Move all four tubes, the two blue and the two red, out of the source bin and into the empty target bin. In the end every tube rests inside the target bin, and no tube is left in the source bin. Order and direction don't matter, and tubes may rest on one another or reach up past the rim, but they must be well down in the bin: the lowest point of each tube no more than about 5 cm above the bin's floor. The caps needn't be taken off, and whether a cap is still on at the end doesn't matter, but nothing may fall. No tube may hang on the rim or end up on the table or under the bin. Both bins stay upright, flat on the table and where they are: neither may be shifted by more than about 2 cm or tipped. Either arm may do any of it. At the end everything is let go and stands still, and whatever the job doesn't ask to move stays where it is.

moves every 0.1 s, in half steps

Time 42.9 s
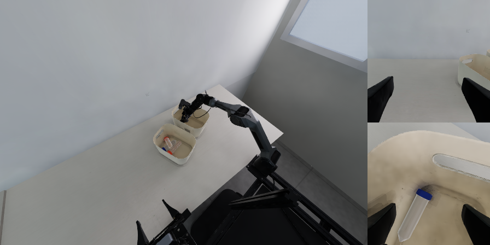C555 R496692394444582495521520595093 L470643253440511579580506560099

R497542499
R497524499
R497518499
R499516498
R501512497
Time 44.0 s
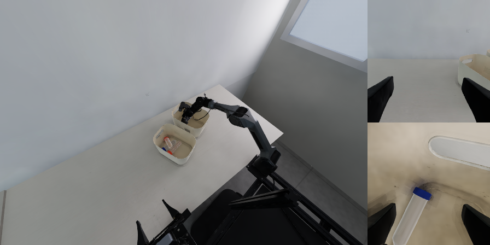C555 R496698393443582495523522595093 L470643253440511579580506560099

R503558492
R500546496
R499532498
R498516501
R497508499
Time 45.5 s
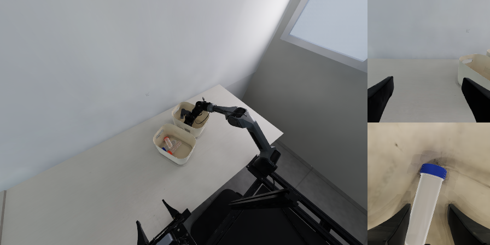C555 R501708388453588487508519598053 L470643253440511579580506560099

R512478501505492497492
R506478503504496498492
R505482502
R505486502
R505484502
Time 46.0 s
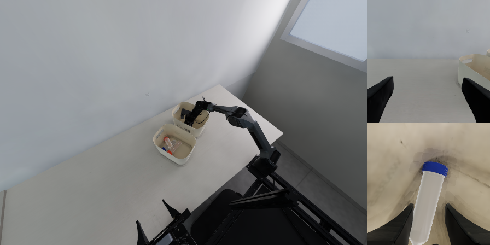C555 R502707388455588487506517598045 L470643253440511579580506560099

R504486503
R502474504
R500466504
R502474504
R502484504
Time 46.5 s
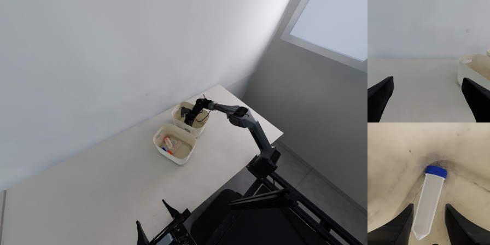C555 R502703388455588487505517598045 L470643253440511579580506560099

R501496502
hold
hold
R498510501497500499500
R498518501495502498500
R497524499494502497500
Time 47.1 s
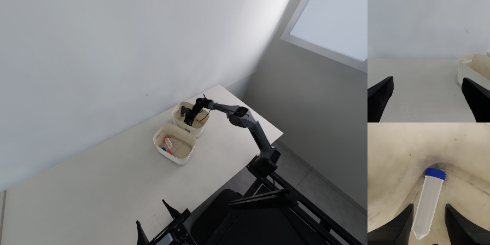C555 R502702388454588487505517598045 L470643253440511579580506560099

R498534496493502495500
R500536496492502493500
R500530496495500494500
R500528496
R500528496
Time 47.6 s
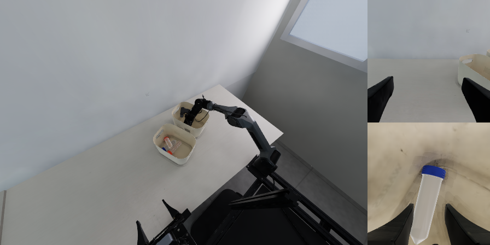C555 R502705388457589485507520598045 L470643253440511579580506560099

R499526494
R499522494497500499506
R499518494497500499506
R499518494
R499518494
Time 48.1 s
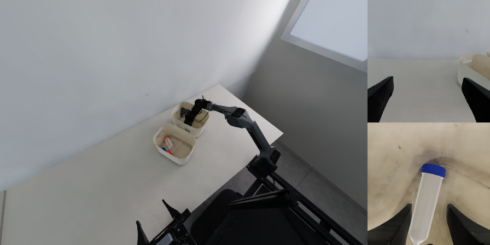C555 R502706388457589485507520598050 L470643253440511579580506560099

R499518494
R499514494
R497508495
R498502496
R499502498500498500462
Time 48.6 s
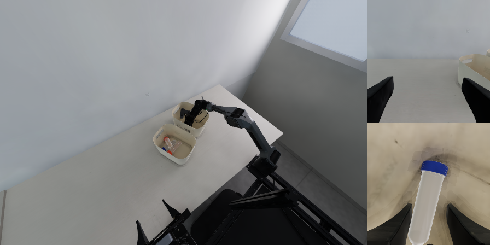C555 R502708388457589484507521597043 L470643253440511579580506560099

R500502500500500500462
R500502500500500500476
R500500500500500500484
R500500500500500500484
R500500500500500500484
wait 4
R504480498
R506460499
R514442497
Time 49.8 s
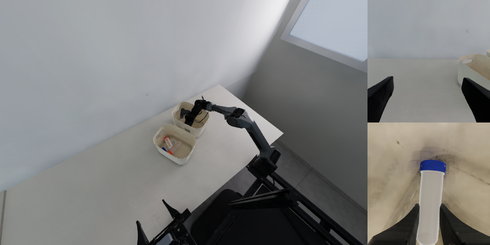C555 R502706387457589483507521597029 L470643253440511579580506560099

R520428494
R527420495
R535418498502504499490
R532412501502514499490
R528404501502520499490
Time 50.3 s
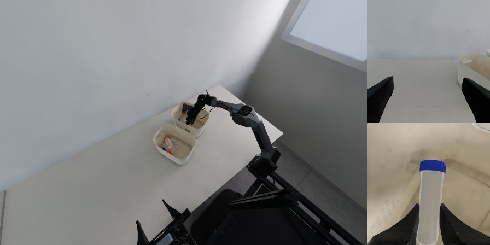C555 R506692386456589485509521597029 L470643253440511579580506560099

R517390502502530499490
R513378502502536499490
R500372479504544498490
R487370457504550498490
R464394419504554500490
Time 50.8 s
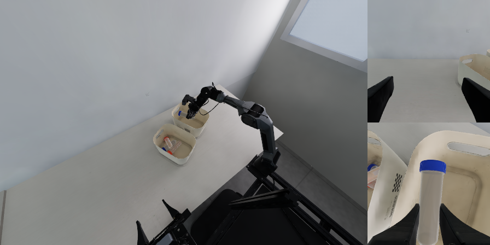C555 R506672384456590496532520593029 L470643253440511579580506560099

R452422392503556501490
R446452379504560500490
R443466379505560502490
R443480383506562503490
R443488383506562503490
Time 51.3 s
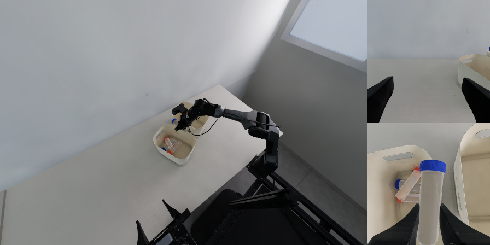C555 R495663357462591514565516574028 L470643253440511579580506560099

R449526403507562505490
R455564422506560503490
R473610462505558502490
R486636498505554502490
R496632518506538503490
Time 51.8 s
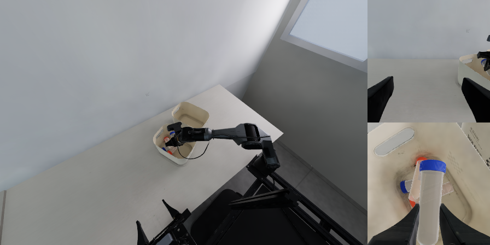C555 R488682341473591532590512541028 L470643253440511579580506560099

R503622523505524504490
R499592516505510504490
R495570512503504505490
R494536510505502504490
R493512508
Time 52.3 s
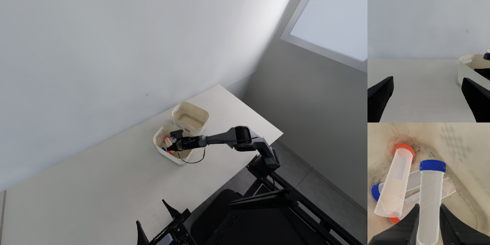C555 R489699342475590535593512535028 L470643253440511579580506560099

R495498507
R495494507
R497494506502500504514
R497494506502498504513
R496496505502498504509
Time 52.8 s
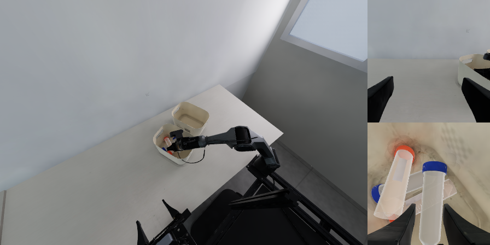C555 R489700343474590536593512535040 L470643253440511579580506560099

R498496505
R500494504
R501496502
R501496502
R499494503
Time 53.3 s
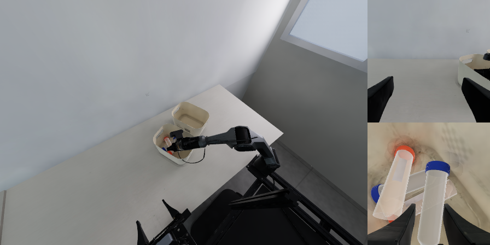C555 R489700343474589536593513535040 L470643253440511579580506560099

R499494503
R499496503
hold
hold
hold
R501468497498500492500
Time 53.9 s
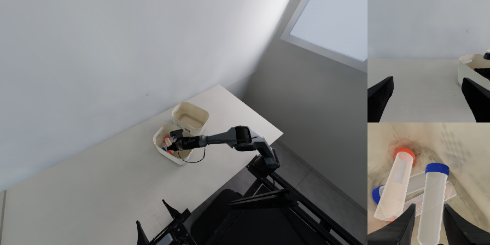C555 R488699344473589536593513535040 L470643253440511579580506560099

R503436496496500484500
R505404497496500488500
R512392496498502496500
R511376499503502510540
R506360499505500522540
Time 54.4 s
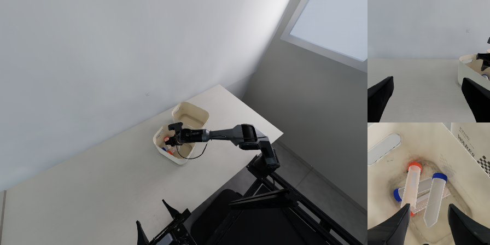C555 R488679344473589536593514534064 L470643253440511579580506560099

R504360498507500521540
R504372498506498515526
R506422499503498505513
R508464498
R506494495
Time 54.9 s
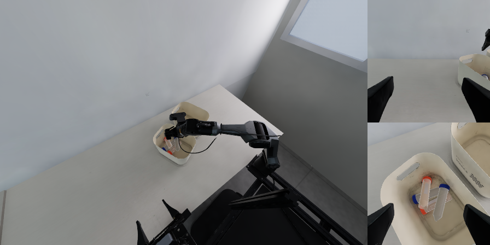C555 R488659344464585539591523535099 L470643253440511579580506560099

R502502495
R502502495
R502502495
R502502495
R500504496
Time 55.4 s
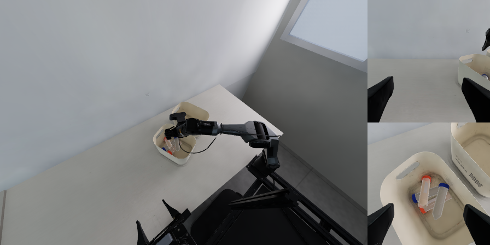C555 R488659344465585538591522535099 L470643253440511579580506560099

R500504496
R499504498
R499504498
hold
hold
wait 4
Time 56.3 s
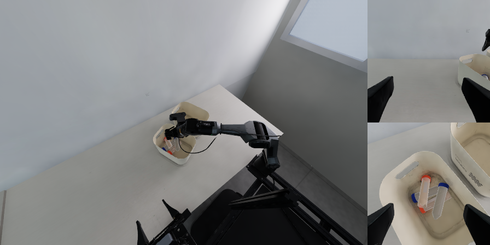C555 R488659344465586538591522535099 L470643253440511579580506560099

hold
hold
hold
hold
hold
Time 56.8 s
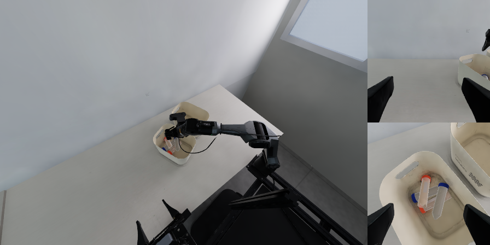C555 R488659344465586538591522535099 L470643253440511579580506560099

hold
hold
hold
hold
hold
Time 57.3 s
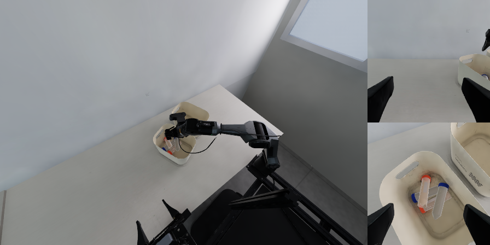C555 R488659344465586538591522535099 L470643253440511579580506560099

done
